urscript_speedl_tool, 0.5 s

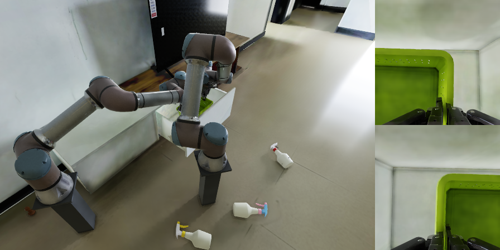R 133 966 1296, 0 100 1, -63 1 -78, 6. L -14 969 1116, 9 99 -7, -63 0 -77, 6. Camera 1314, 0 69 72, 100 0 0

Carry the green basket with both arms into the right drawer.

speedl(in_tool([0.000, 0.000, 0.059, 0.00, 0.00, 0.00]), a=5) # right
rq_move(255) # right
speedl(in_tool([-0.007, 0.000, 0.057, 0.00, 0.00, 0.00]), a=5) # left
rq_move(255) # left
